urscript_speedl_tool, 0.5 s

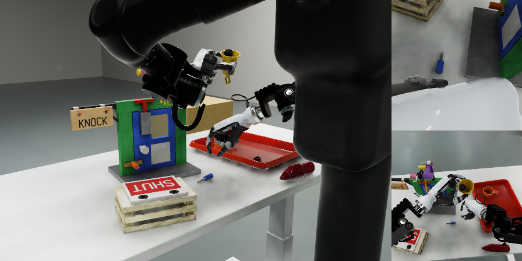R 53 332 1000, -59 69 -43, -66 -9 75, 27, tips -29 105 192, -37 163 215, -42 112 160, -63 117 152, -84 123 145. L 92 62 976, 90 -10 42, -43 -30 85, 37, tips 22 115 189, 23 188 198, 32 129 148, 54 134 141, 75 138 136. Camera 391, 0 25 97, 100 0 0

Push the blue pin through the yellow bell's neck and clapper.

speedl(in_tool([-0.009, -0.046, 0.053, -0.01, 0.13, 0.20]), a=5) # right
rq_move(166) # right
set_thumb([0.000, 0.000, 0.000]) # right
set_index([0.000, 0.000, 0.000]) # right
set_middle([0.000, 0.000, 0.000]) # right
set_ring([0.000, 0.000, 0.000]) # right
set_little([0.000, 0.000, 0.000]) # right
speedl(in_tool([0.001, 0.000, 0.000, 0.00, 0.00, 0.00]), a=5) # left
rq_move(255) # left
set_thumb([0.000, 0.000, 0.000]) # left
set_index([0.000, 0.000, 0.000]) # left
set_middle([0.000, 0.000, 0.000]) # left
set_ring([0.000, 0.000, 0.000]) # left
set_little([0.000, 0.000, 0.000]) # left
